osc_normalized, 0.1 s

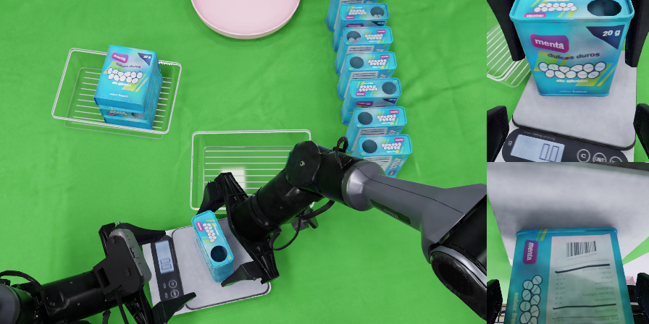R 243 47 75, -19 60 -77, -94 -33 -2, 99. L 224 114 80, 35 -77 -54, -92 -39 -5, 93. Camera 12 29 948, 38 -3 -92, -8 -100 0

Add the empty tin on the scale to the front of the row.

[0.000, 0.000, 0.000, 0.000, 0.000, 0.000, -1.00, 0.000, 0.000, 0.000, 0.000, 0.000, 0.000, -0.88]
